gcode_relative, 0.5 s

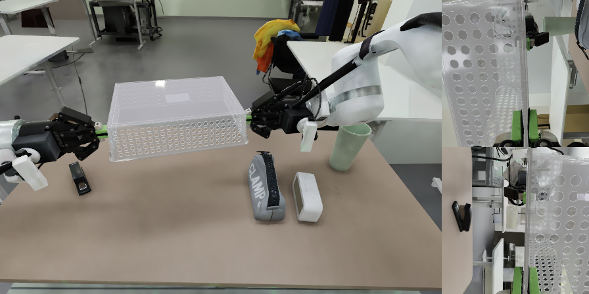R 462 -52 241, -22 97 0, 0 0 100, 4. L 393 247 244, 23 -97 0, 0 0 -100, 4. Camera -62 3 566, 78 -1 -62, 0 -100 2

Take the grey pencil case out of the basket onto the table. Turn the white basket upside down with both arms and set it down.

T1 G91 G1 X0.3 Y-0.3 Z0.0 A0.0 B0.0 C0.0 S36.1
T2 G91 G1 X0.6 Y0.5 Z0.3 A0.0 B0.0 C0.0 S0.0
